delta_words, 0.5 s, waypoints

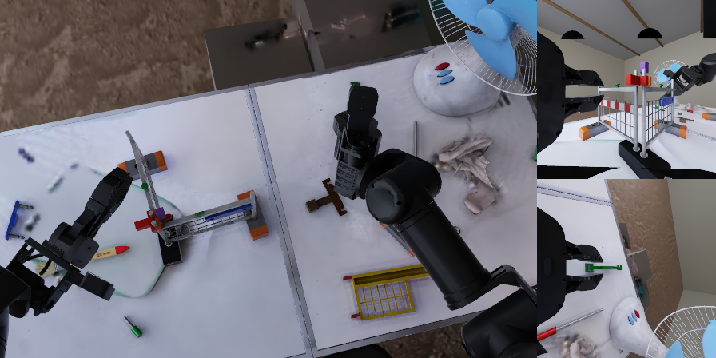R 180 1066 512, 10 71 70, 99 0 -14, 29. L -269 970 347, 51 -1 86, 0 100 1, 21. Camera 1112, 0 94 34, 100 0 0

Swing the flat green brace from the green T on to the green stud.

R right 2 down 26 away 25 tipaway 0 open 1 L right 0 tipaway 0 open 1
